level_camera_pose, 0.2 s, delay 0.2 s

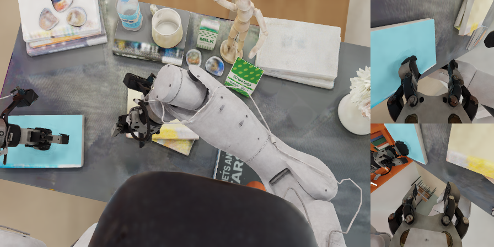R -149 890 107, -59 75 -30, 80 59 -11, 71. L -346 954 105, 65 76 0, 76 -65 -5, 71. Camera 1025, 0 99 15, 100 0 0
R463723277441575470580559489071 L414739276565576500576435495071

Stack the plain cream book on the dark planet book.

R447725278432569476572568490071 L396739276562579500579438498071
